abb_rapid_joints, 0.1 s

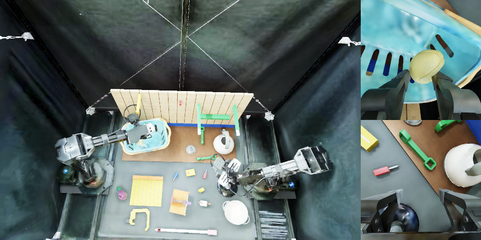R joints 12 -22 58 -39 52 72, 56 -242 78, 46 23 -86, 76 -60 25, 64. L joints 28 3 18 -160 -83 75, 200 232 135, 21 34 -92, -62 77 14, 31. Camera -216 12 1228, 44 -1 -90, 2 -100 2
T_ROB_R: MoveAbsJ [11.9,-21.5,58.2,-39.1,51.9,71.8], vmax, fine, tool0;
T_ROB_R: g_MoveTo 63.8;
T_ROB_L: MoveAbsJ [27.5,2.5,17.8,-159.7,-83.2,74.9], vmax, fine, tool0;
T_ROB_L: g_MoveTo 31.1;

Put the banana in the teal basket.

T_ROB_L: MoveAbsJ [30.2,7.1,18.7,-161.7,-79.2,77.3], vmax, fine, tool0;
T_ROB_L: g_MoveTo 0.0;
